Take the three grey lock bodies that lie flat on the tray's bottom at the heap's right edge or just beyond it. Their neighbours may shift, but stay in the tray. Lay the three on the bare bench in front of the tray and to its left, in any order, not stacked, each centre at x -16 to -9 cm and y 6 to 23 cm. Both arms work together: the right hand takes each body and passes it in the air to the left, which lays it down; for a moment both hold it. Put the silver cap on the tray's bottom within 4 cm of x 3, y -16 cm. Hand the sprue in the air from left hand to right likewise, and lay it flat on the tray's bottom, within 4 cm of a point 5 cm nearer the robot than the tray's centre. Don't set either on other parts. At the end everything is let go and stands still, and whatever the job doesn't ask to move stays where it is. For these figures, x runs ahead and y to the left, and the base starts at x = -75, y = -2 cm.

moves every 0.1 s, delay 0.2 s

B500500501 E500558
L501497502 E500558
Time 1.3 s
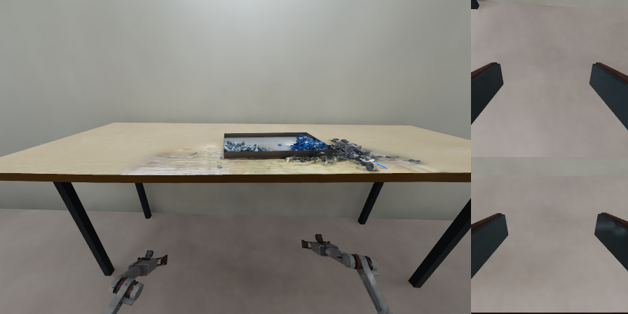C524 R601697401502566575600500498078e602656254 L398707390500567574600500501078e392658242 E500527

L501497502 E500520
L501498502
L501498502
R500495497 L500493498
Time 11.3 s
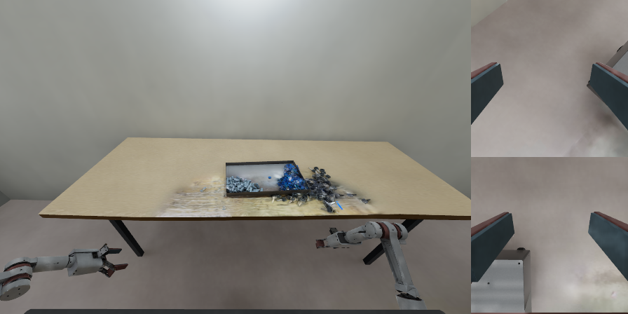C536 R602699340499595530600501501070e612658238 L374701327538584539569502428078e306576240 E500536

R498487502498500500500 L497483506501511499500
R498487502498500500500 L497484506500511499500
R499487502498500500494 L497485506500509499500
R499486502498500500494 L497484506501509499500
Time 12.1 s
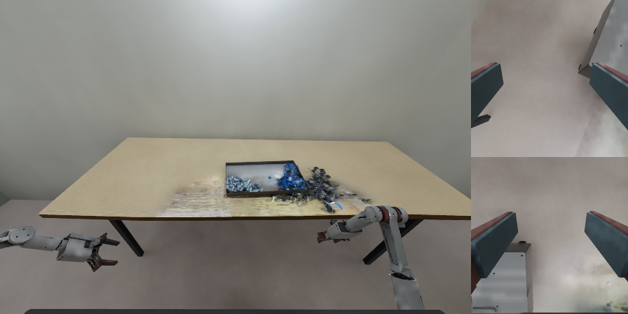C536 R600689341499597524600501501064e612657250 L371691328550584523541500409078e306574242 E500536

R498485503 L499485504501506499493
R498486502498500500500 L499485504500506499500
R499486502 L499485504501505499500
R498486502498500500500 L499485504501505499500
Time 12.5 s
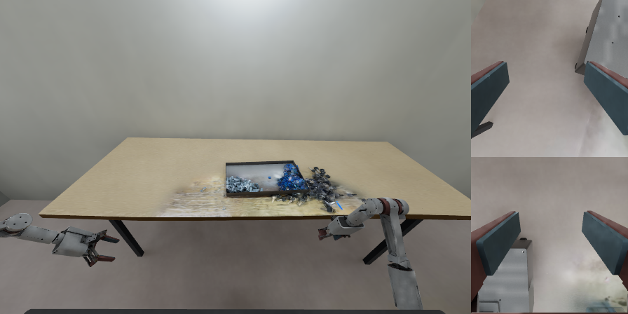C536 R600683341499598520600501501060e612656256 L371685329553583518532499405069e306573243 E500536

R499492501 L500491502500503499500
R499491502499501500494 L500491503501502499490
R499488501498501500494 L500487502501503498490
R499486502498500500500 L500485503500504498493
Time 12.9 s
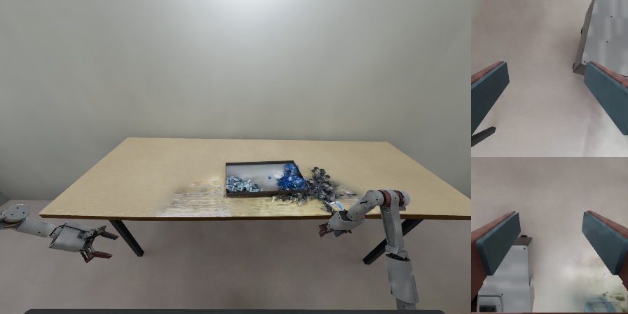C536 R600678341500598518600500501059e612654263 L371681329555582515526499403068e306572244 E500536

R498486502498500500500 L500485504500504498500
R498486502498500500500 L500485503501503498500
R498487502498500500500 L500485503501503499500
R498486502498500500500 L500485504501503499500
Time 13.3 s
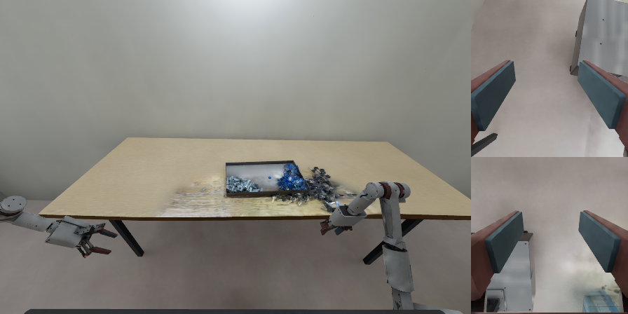C536 R599672341500599514600500501054e612652270 L371674330559580511520499402060e306572245 E500536

R498486502497500500500 L500485503501503498500
R499487502498500500494 L500485503500504498491
R499487502498500500494 L500485503500504498491
R498486502 L500485503501503499494
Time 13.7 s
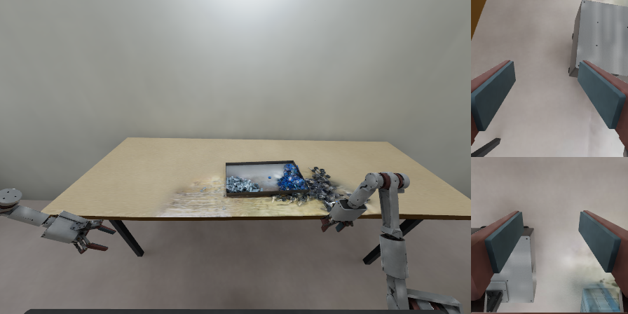C536 R598667342500600510600500501052e611649276 L370668331562578508515499401057e306571246 E500536

R498486502498500500500 L500485503501503499500
R499487501 L500485503501504498500
R498486502498500500500 L500485503501504498500
R498486502497500500500 L500485503500503498500
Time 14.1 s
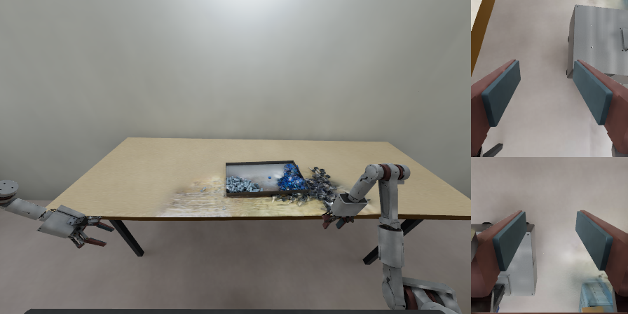C536 R598661342500600507600500501049e611646282 L371662332564577505509500400051e306569248 E500536

R499490502 L500489502
R499490501499500500500 L500489503501503499500
R498488501498500500500 L501487502501504498500
R498487502498500500500 L500485503500503499500
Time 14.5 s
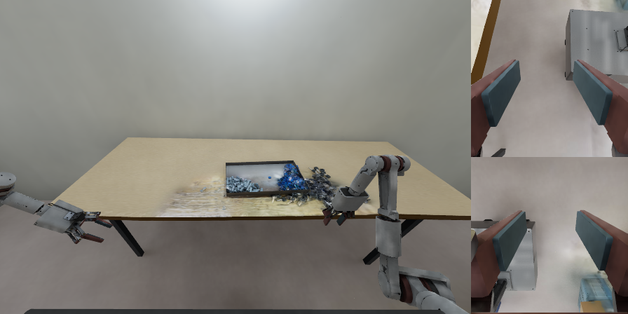C536 R597657343500600504600500501049e610643287 L371658332565576503505500400051e306567250 E500536

R499491501 L500489502
R500496501 L500495502
L500499501
hold
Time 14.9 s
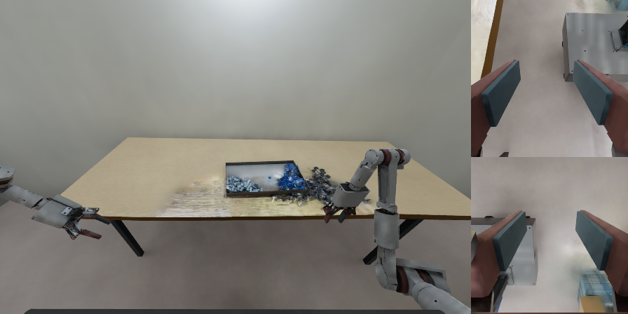C536 R596653343499600501600501501049e610641291 L371653333566575501501500400051e306564252 E500536

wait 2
B505500500
B510501499
B514501499
B517501499
B518501498
B518501498
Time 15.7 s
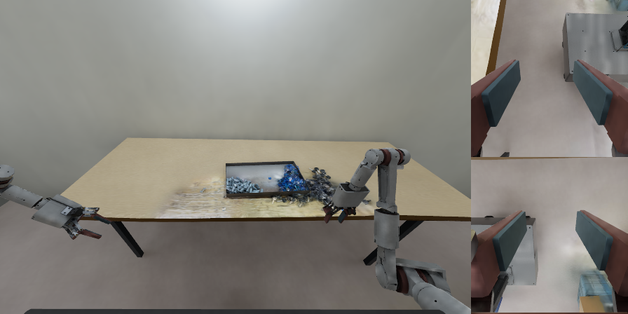C536 R596653343499600501600501501049e610641292 L371653334567575501501500400051e306564252 E500536

B519502498
B519502499
B519502499
B519502498
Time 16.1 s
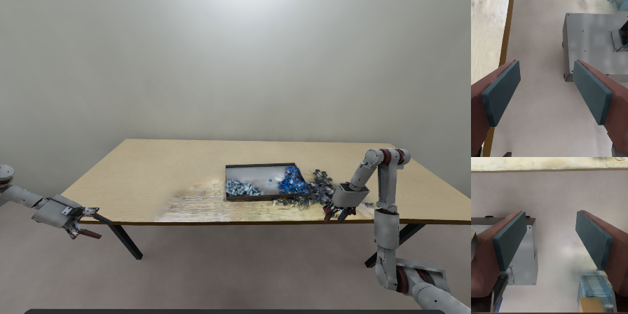C536 R600650345499600501600501502049e614637293 L374650334567575501502500400051e311561252 E500536

B519502498
B518502498
B518502498
B518502498
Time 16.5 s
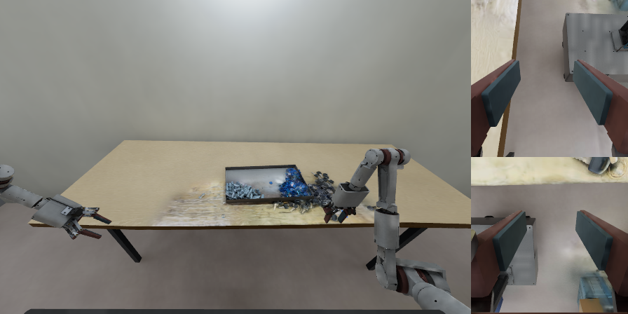C536 R596648347499600501600501500049e609636296 L370648340567575500500500400051e305559259 E500536

B518502498
B519502498
B519502498
B519502498
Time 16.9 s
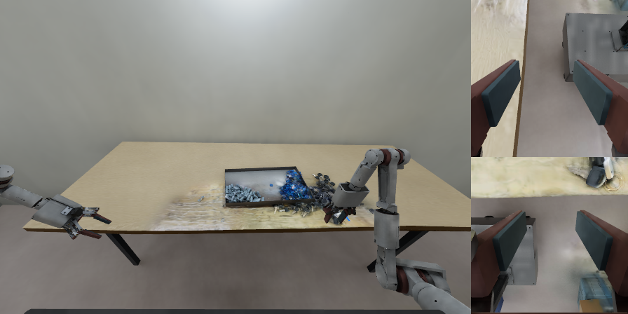C536 R601654346499600501600501501049e614641295 L375654337567575500501500400051e311565256 E500536

B519502498
B519502498
B518501498
B518501498
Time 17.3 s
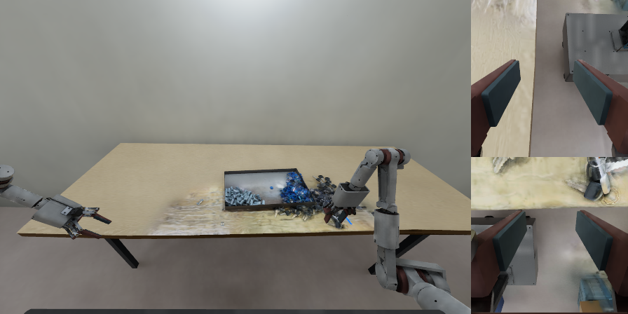C536 R600653344499600501600501501049e613641292 L374653334567575501501500400051e310564252 E500536

B518502497
B519502497
B519502498
B519502498
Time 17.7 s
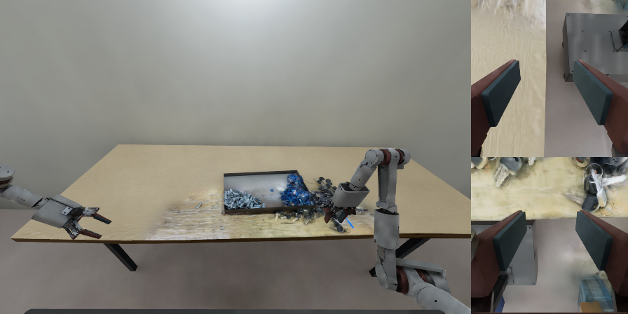C536 R602652345499600501600501501049e615639293 L376652335567575501501500400051e312563254 E500536

B519502498
B518502498
B518502498
B518502498
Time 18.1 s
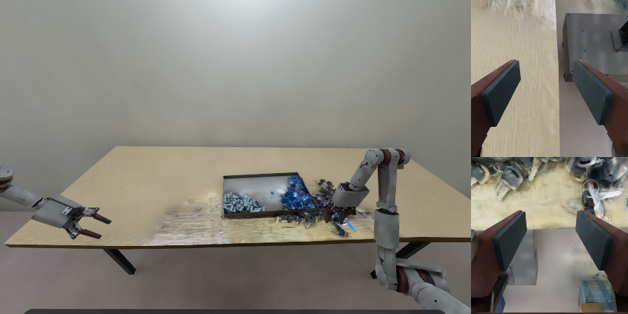C536 R599650344499600501600501500049e612637292 L373650336567575500501500400051e309561255 E500536

B519501498
B519501498
B514501498
B509501499
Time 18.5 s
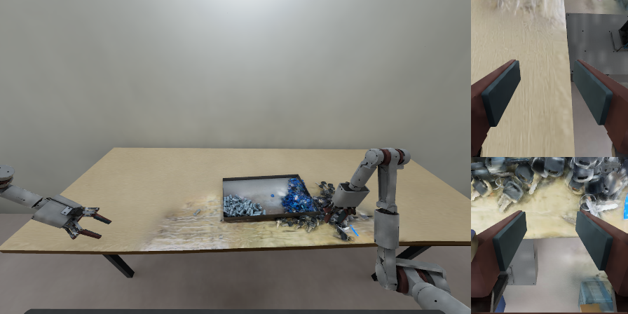C536 R601650344499600501600501501049e614638292 L375650336567575500501500400051e311561254 E500536

hold
hold
hold
hold
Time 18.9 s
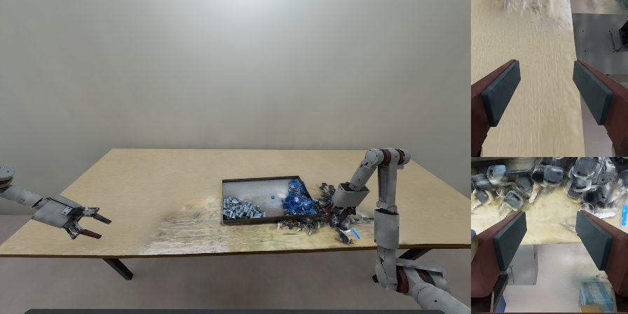C536 R601649344499600501600501501049e615637292 L375649334567575501501500400051e311560253 E500536

L501498503e501496504
L503496513501500503500e502488512
L508493525502500506500e506479524
L519491535502500507500e510472536
L533491543503500507500e517469548
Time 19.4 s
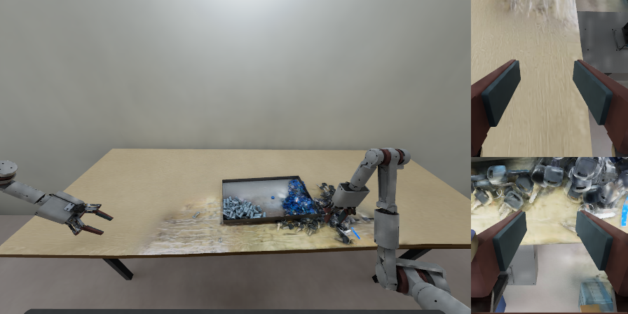C536 R601649344499600501600501501049e615637292 L376648338564577502501502400051e313556257 E500536

L553494546503502506500e525471558
L575497544503504504500e534477566
L599502535503506501500e543485570
L618506522501507498500e551494571
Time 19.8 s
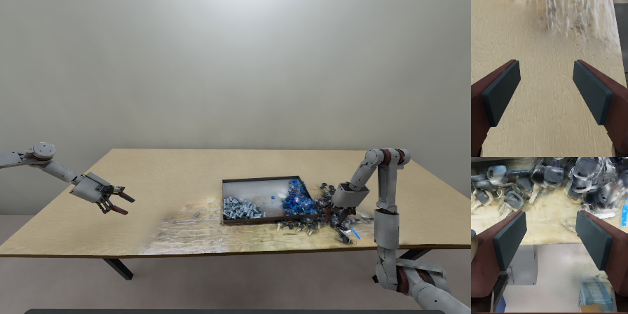C536 R601649344499600501600500501049e615637292 L399644361557582507501508400051e324545282 E500536

L632509504499507494500e557506568
L638508487498508491500e560514560
L633507471496508489500e560521552
L621504460494506489500e555524541
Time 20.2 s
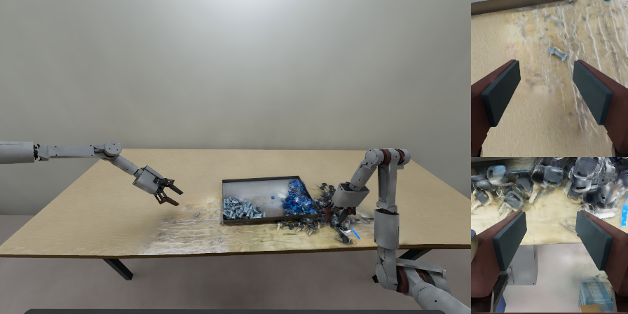C536 R601649344499600501600500501049e615637292 L446646367563578503494509401051e343544306 E500536

L601500457493505490500e548524531
L574497463495505492500e537519520
L542498477497503495500e522511511
L515499491e508504504
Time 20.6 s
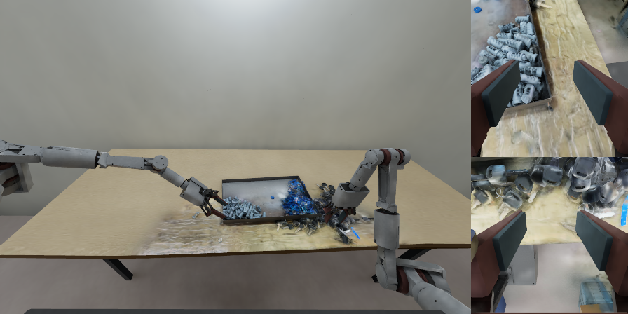C536 R601649344499600501600500501049e615637292 L495646351574567492487502401051e364553323 E500536

L503500498
hold
hold
hold
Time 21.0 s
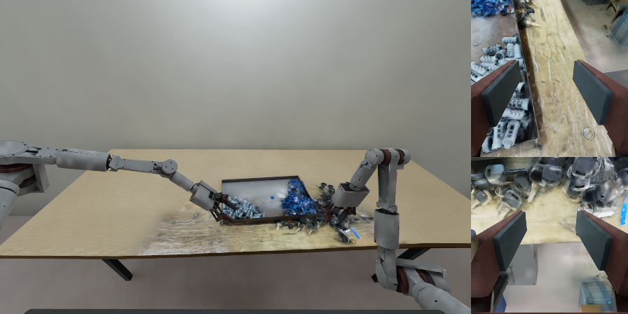C536 R601649344499600501600500501049e614637293 L502646347576564489485501401051e369555325 E500536

R493501506499500501500e494498504
R473504519499499502500e479496511
R448508533499498504500e461493518
R426511542499496504500e445489522
R410510543499494502500e436483522
R402508537499493500500e432478520
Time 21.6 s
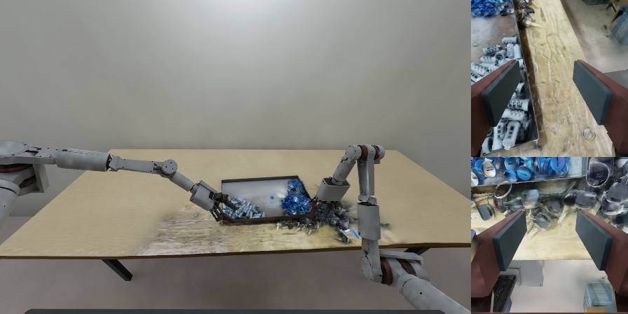C536 R586652354496600500600504502049e602634297 L502646347576564489485501401051e369555325 E500536

R402506529500492499500e433476515
R412504518501492497500e442476509
R430502509501493497500e455480504
R459500504501495498500e473487501
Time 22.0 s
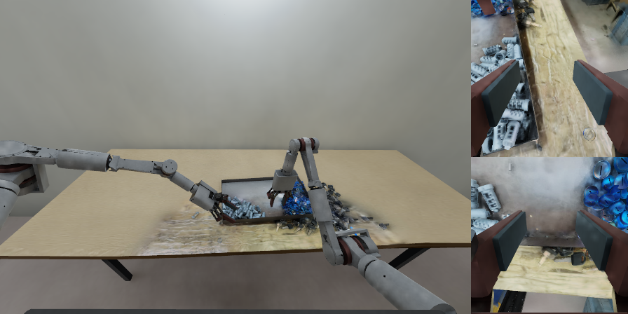C536 R546657370496600499599504512049e576626305 L502646347576564489485501401051e369555325 E500536

R485499501e490495500
R497499500
hold
hold
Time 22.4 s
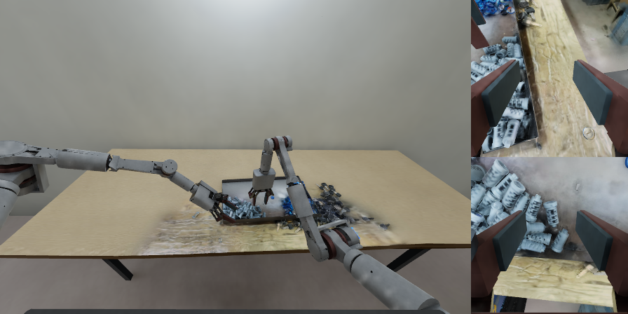C536 R530657371499600500598501518049e565621306 L502646347576564489485501401051e369555325 E500536

hold
R498501503500505500493
R497503506500509500493
R496505508500512500486
R495506510500515500490
R496503506500509500494e502496505
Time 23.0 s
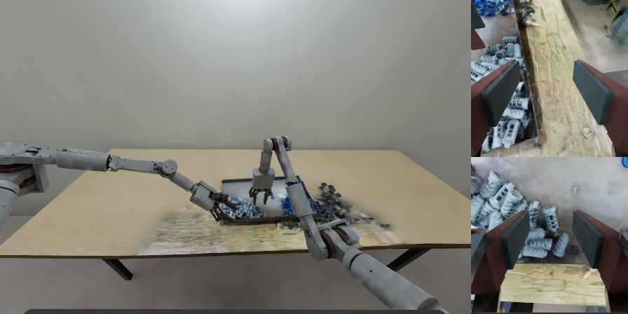C536 R530658373499600500600501507040e564620306 L502646347576564489485501401051e369555325 E500536

R496503506500509500491e504495505
R497505510500515500491
R497503506500509500494
R497502503500505500500
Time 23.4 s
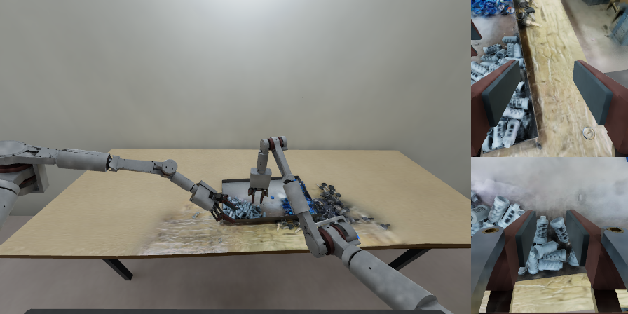C536 R529661378500600500599501484024e563618308 L502646347576564489485501401051e369555325 E500536

R497503504500507500500
R499506503500504500500
R500508500e508502502
R500509499e509503502
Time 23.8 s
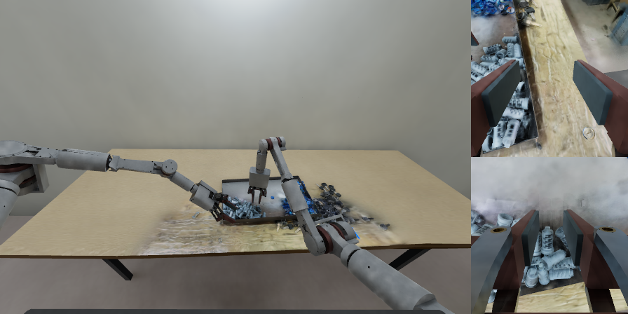C536 R527662379499600501597501477024e563618308 L502646347576564489485501401051e369555325 E500536

R502510501
R501508501
R501507500
R499503494
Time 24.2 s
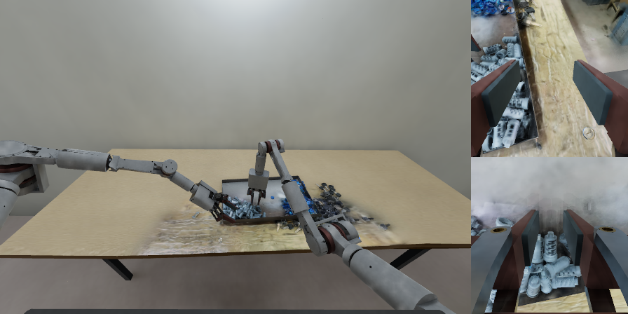C536 R527666379499600501597501477024e564619308 L502646347576564489485501401051e369555325 E500536

R497500488
R498500492
R499500497e507501502
R499500498e508500504
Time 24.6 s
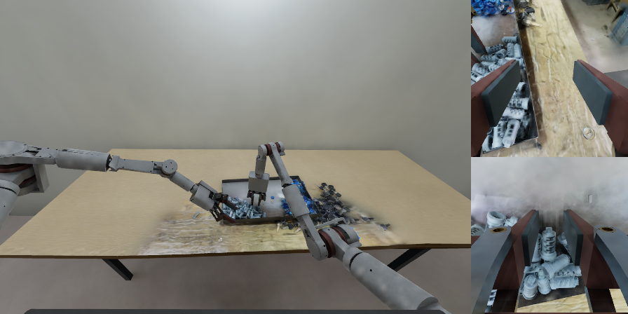C536 R527667377499600501597501477024e565621307 L502646347576564489485501401051e369555325 E500536

R502500500500500499486
R501500500500500500486
R500500500500500500491
hold
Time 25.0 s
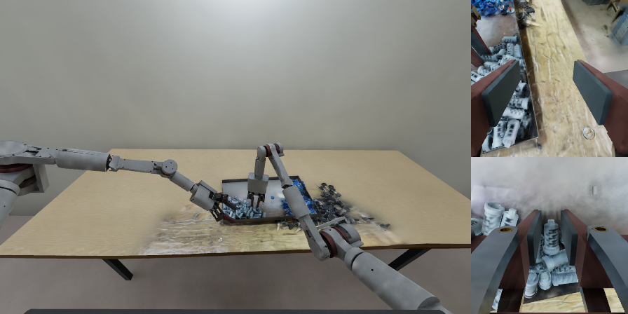C536 R526668376499600500597501477016e566621307 L502646347576564489485501401051e369555325 E500536

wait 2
R502499504500500500506
R503499508
R503499509
R504499509
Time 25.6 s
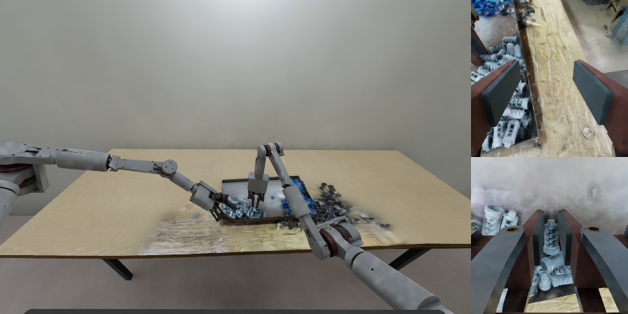C536 R526668377500600500597500477013e566621307 L502646347576564489485501401051e369555325 E500536

R504499509
R504499510
R502499506500500500515
R500499501500500500515
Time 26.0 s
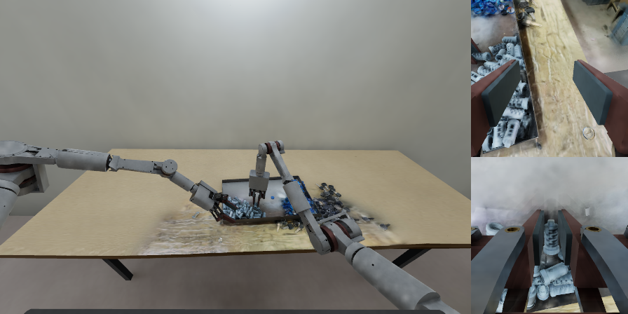C536 R528667381500600501597500477013e567618309 L502646347576564489485501401051e369555325 E500536

R500499500500500500511
hold
hold
hold
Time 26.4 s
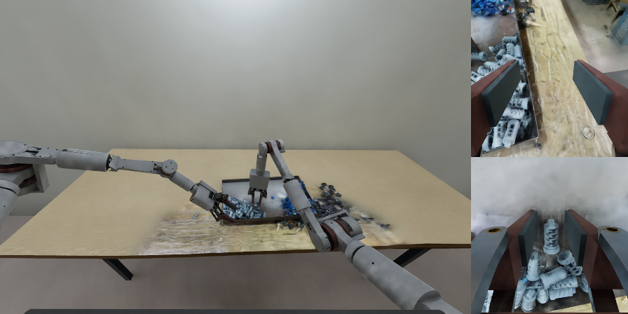C536 R528667382500600501597500477027e567618310 L502646347576564489485501401051e369555325 E500536

hold
R499501495
R499501490
R498501489
R498501490 L500500501
R499500493e506503499
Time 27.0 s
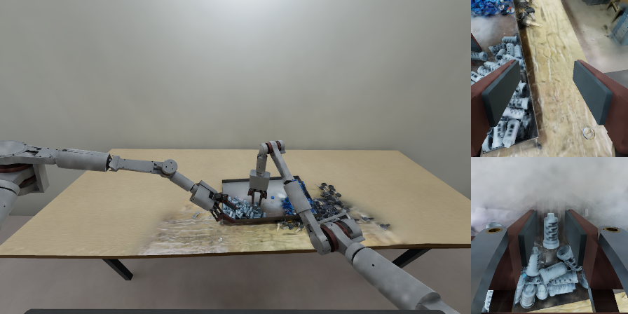C536 R528667380499600501597501477027e567619309 L502646347576564489485501401051e369555325 E500536

R499500497e507501502
R502500500500500500473
R501499500500500500473
R500500500500500500484
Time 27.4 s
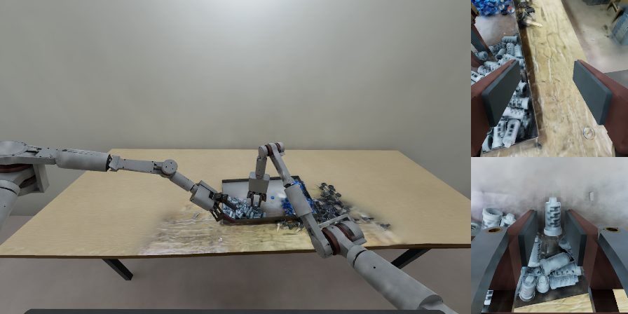C536 R528668377499600500597501477016e569621308 L502646347576564489485501401051e369555325 E500536

R500500500500500500486
R500500500500500500486
R500499500500500500486
R500493500
R500488500 L500500499
R500486500
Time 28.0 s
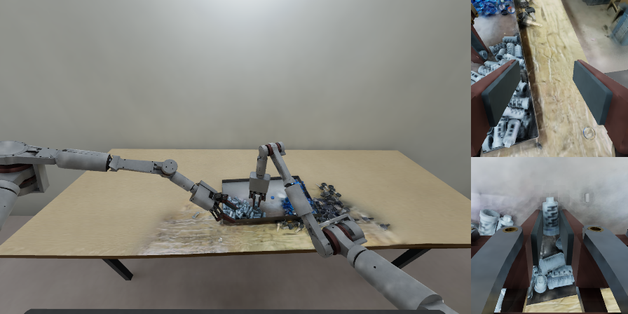C536 R528667377500600500597500477015e569620309 L502646347576564489485501401051e369555325 E500536

R500486500
R498487498500499502490
R496488495501499505490
R495488494501500505490 L500500500
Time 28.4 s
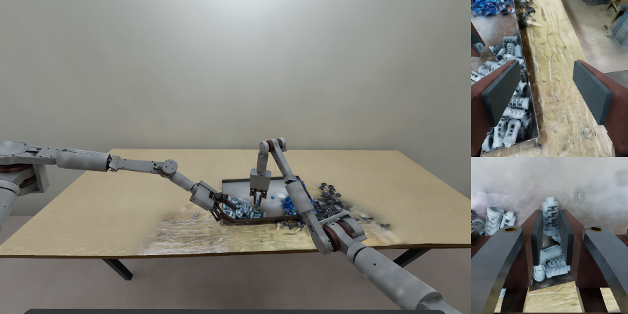C536 R528661376499600500597501477015e569619309 L502646347576564489485501401051e369555325 E500536

R495489494501500505490
R497493496501500503490
R496495494501499504490 L500500500
R493494491501499507490
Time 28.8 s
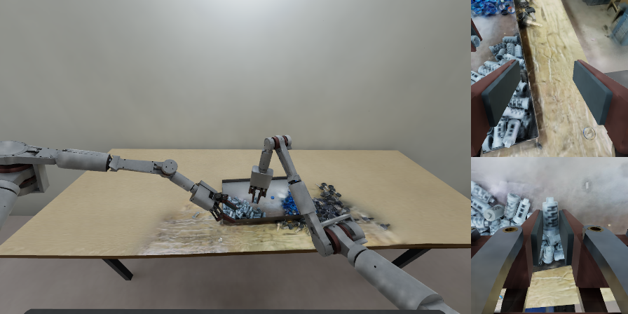C536 R525657374492600502597508478015e569621308 L502646347576564489485501401051e369556325 E500536

R493495490501499508490
R493495490502499508490e510511492
R495496491501499507490e510510494
R496498491501500506490
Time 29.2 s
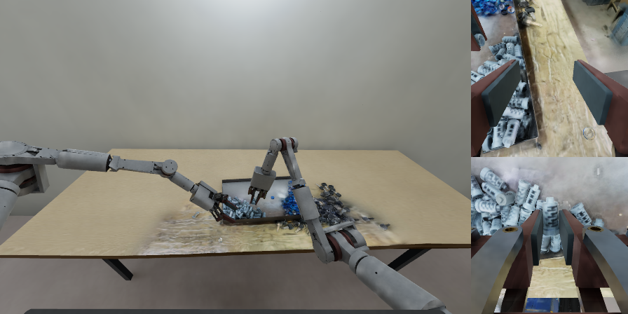C536 R522654370481598504596519480015e570624305 L502646347576564489485501401051e369556325 E500536

R493498489501500506490
R492498488501499507490 L500500500
R492498489502499507490
R492499488502499507490e508511489
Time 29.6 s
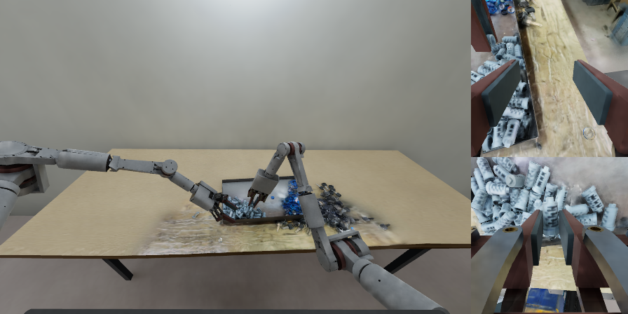C536 R520653366472596505594529481015e573629301 L502646347576564489485501401051e369556325 E500536

R496500493500500504490e509506495
R498500494500500503490 L500500500
R493498490501499506490
R492499488501499507490
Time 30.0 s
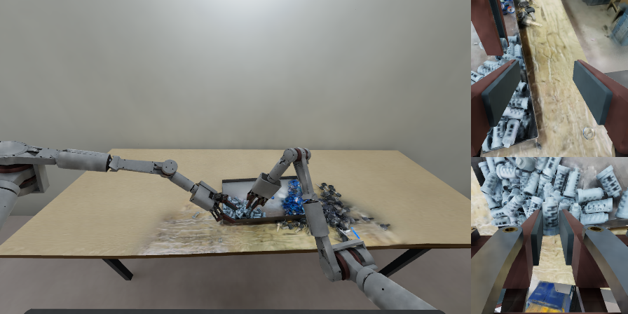C536 R517652362463593507591537483015e574633297 L502646347576564489485501401051e369556325 E500536

R493499488501499507490
R493499489501499506490
R495500493501500504490e508507492
R496499493501500504490e510506493 L500500500
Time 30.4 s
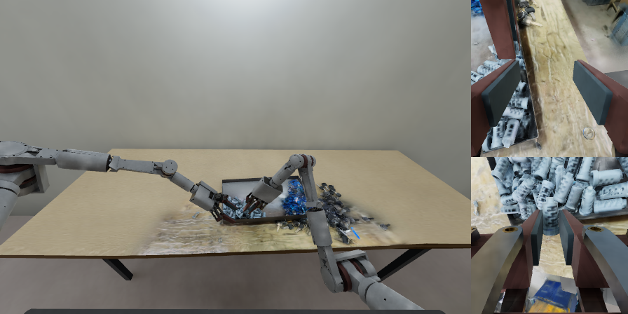C536 R513652357454588508587547485015e575638291 L502646347576564489485501401051e369556325 E500536

R497500493501499504490
R496500493501499504490
R496499493501500504490
R496499494500500504490
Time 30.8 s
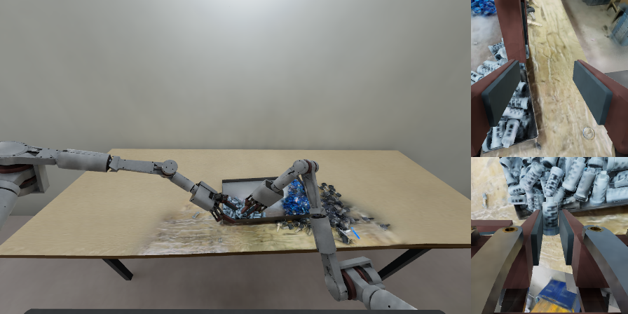C536 R511651354448585509584552486015e577640288 L502646347576564489485501401051e369556325 E500536

R497500495500499503490
R497499496501499502490
R497499496501500502490e507503496
R497499495500500503490e508503496
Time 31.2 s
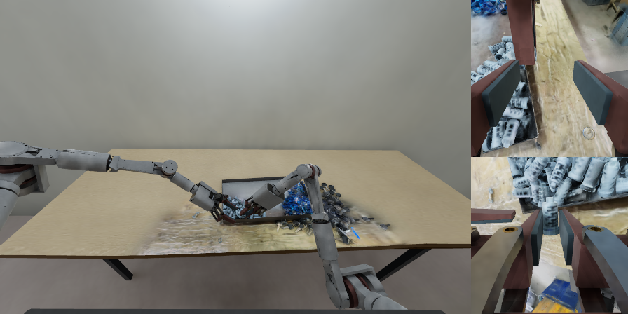C536 R510651352444582509581557487015e577642284 L502646347576564489485501401051e369556325 E500536

R499500496
R499500497500500502490
R498499497
R498500496500500502490
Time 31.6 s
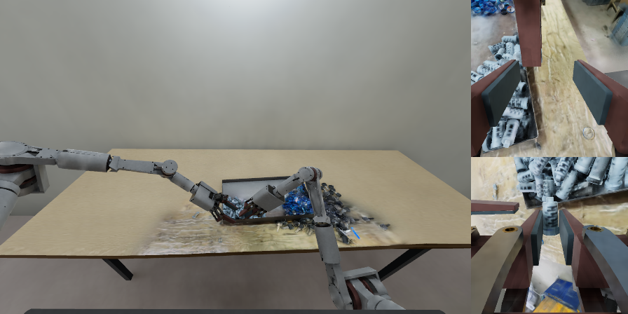C536 R509651350441580509579560488015e578644283 L502646347576564489485501401051e369556325 E500536

R497499496501499503490 L500500501
R497499496
R498499496500500502490
R497499496500500503490e506503495
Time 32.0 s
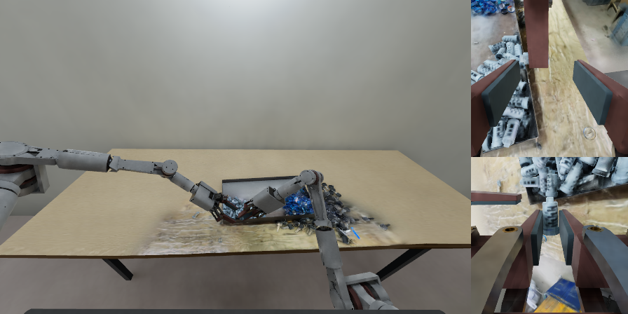C536 R507651349438578509577562489015e579645280 L502646347576564489486501401051e369556325 E500536

R498500497e507502497
hold
hold
hold
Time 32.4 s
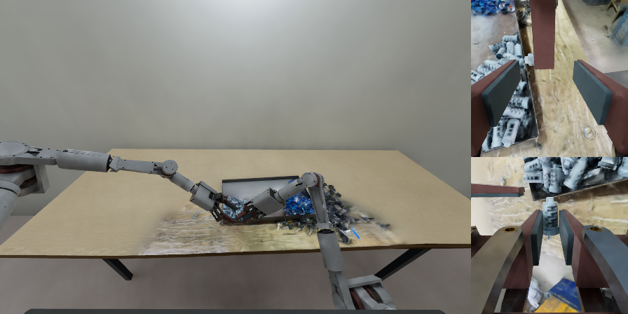C536 R507650348436576510576564489015e580646279 L502646347576564489485501401051e369556325 E500536

hold
L505502502
L510505505
L510504504
L509505501
L509506499
